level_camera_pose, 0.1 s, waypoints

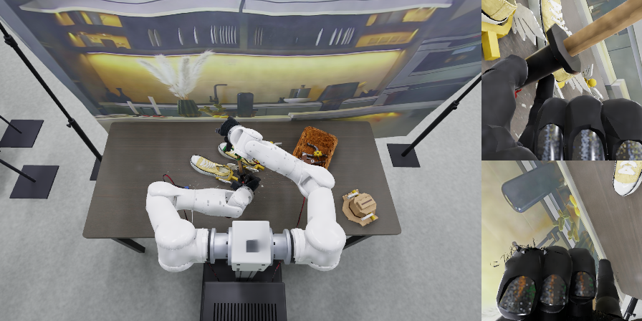R -29 1009 651, 0 100 5, 46 4 -89, 78, tips -40 -105 206, -28 -206 202, 2 -128 109, 15 -127 98, 24 -125 89. L 30 1234 552, -53 65 55, 77 10 63, 17, tips -9 146 188, -4 165 183, -18 123 105, -6 123 92, 0 126 80. Camera 1347, 1 88 47, 100 -2 0
R493752413500600505546504411078t500500500i500500500m500500500r500500500l500500500 L507809388447565555577510563017t500500500i500500500m500500500r500500500l500500500

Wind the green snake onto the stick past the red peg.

R490757423500600505546504411080t501500500i501501500 L507809388447565555577510563000
